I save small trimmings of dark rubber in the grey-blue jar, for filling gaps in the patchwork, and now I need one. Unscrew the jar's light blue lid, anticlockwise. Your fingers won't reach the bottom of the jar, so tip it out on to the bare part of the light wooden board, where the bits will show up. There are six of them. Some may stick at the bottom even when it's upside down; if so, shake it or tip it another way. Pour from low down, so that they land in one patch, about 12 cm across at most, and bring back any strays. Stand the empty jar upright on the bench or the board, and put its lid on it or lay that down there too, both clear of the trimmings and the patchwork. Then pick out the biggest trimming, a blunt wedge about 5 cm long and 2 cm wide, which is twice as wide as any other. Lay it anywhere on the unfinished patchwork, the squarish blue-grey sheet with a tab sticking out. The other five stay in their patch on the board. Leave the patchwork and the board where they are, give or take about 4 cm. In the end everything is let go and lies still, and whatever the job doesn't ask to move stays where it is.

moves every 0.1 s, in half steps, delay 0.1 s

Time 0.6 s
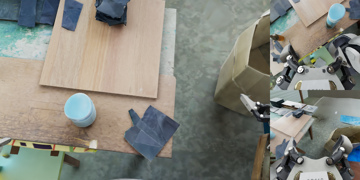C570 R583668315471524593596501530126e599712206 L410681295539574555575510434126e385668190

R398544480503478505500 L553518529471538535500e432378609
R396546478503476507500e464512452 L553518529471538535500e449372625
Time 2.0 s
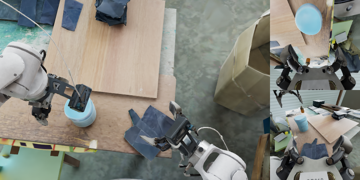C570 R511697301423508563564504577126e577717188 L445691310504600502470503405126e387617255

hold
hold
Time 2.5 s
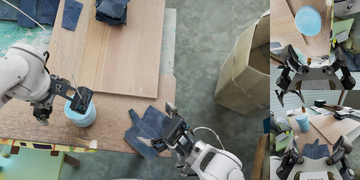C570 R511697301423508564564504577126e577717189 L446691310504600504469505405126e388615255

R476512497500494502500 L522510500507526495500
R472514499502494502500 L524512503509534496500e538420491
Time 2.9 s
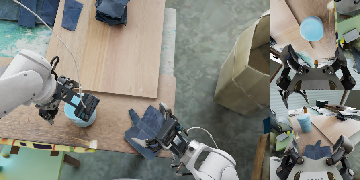C570 R505700301420506560560504580126e575718190 L452694311510599509447513416126e394604255

R466518497502492502500 L535520501503554507500
R464518497500492502500 L537522499498558510500e554474537
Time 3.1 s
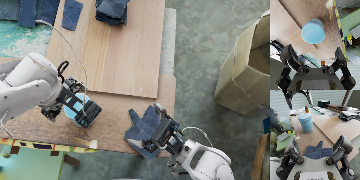C570 R503701301419505558559504581126e575718191 L455695312510599509435514425126e397602257

R464518497502492502500 L524526501494548511500
R466516497502492502500e507502518 L512534500491538513500
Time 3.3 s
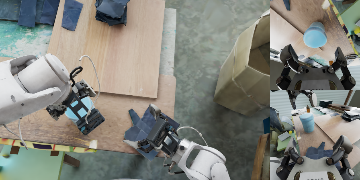C570 R498703300417504556556504583126e574719192 L459698312507600506418509443126e403600261

R466520497500492502500e511502518 L506538499492524511491e551486532
R466520495502492500500 L504540501495514507491e556480525
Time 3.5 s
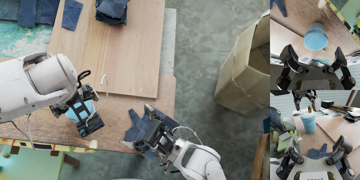C570 R496705300416503554554504584126e574719193 L460701311504600503414505450125e406600264

R466518497502492500500 L495532503497506506488
R465516499502492502500 L495524503499500504493
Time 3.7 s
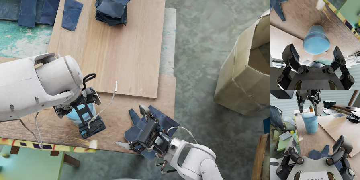C570 R492707300414503552552504586126e574719195 L461704311502600501411503454117e411598266

R465514503502492502500 L498514502500500502460e532482504
R464514505500492500500e504502531 L500506502500500500460e539472499
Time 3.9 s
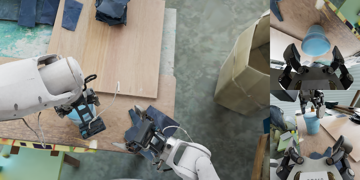C570 R488709300413502549549503587126e573719197 L461707311502600500411502454100e414597268

R466510510502492500500e507502538 L495498505502500502471
R465508512502490502500 L495498503500500502479
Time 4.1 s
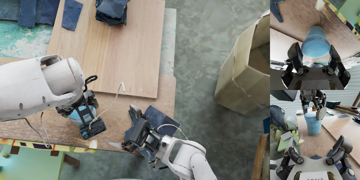C570 R485709301411501546546503589126e573720201 L460707311501600500411501454093e417595268

R465510514502490502500 L500496502500500500479e531478496
R465506514502492502500 L499496504502500500479e538472493
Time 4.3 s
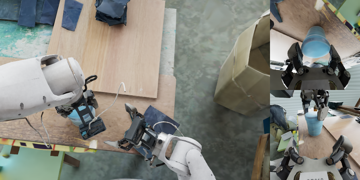C570 R481710302410500543543503590126e572720204 L461707311502600500411502454093e419593267

R462508515502494500500 L495480503
R460506517502494500500e496498542 L500470500
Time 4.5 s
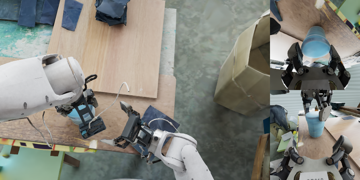C570 R477711304409500541541503591126e571720208 L460706311500600500411501454093e420591266

R452504517502494502500e491498547 L502464502
R447504520 L502464502e536462474
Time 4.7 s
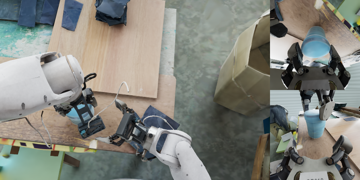C570 R473712306408499539539502592126e569720212 L460702311500600500411500454093e421589264

R439502523500498500492 L502478502e545464480
R436500526500498500492 L497490504
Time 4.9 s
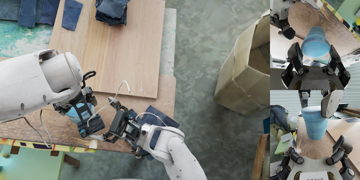C570 R467712308408499539539502592124e566720216 L461700311501600500411501454093e423587263

R442498523500498500490
R451500521500500500494
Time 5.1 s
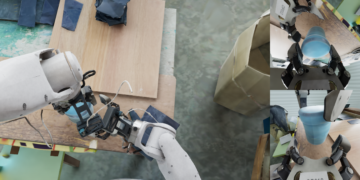C570 R462712310408499538538502592118e563719219 L460700312500600501411501454093e424586262

R467500514500500500492 Le534484492
R478500508500500500495 Le538482493
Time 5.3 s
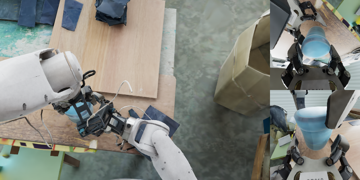C570 R457712312408499538538502592112e559718222 L461700311502600500411502454093e426585262

R489500506500500500469 L496498501
R493500503500500500472
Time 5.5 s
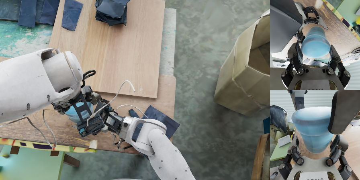C570 R456712312408499538538502592105e559718222 L460699312501600501411501454093e428584262

R498500502500500500466
R498498500500500500478
